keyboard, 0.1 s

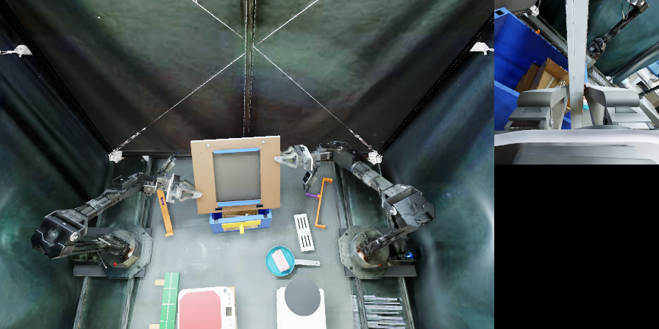R 121 931 490, -99 2 -11, -7 67 74, 15. L -148 1011 387, 98 19 -7, 8 -68 -73, 15. Camera 1238, 2 90 45, 100 -2 0

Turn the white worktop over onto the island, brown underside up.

R> f10 w3 k4 l1 x15 L> f4 s2 k4 l1 x15
